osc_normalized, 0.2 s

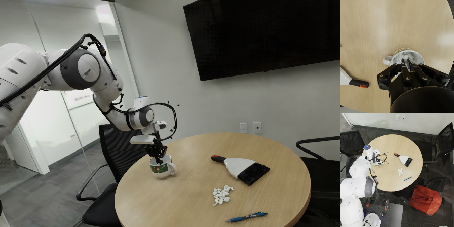R 673 113 88, 0 -2 -100, -2 100 -2, 14. Camera -14 -514 560, 79 56 -25, 52 -83 -23

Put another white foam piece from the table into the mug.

[-0.001, -0.002, -0.017, -0.003, 0.003, 0.001, 0.99]
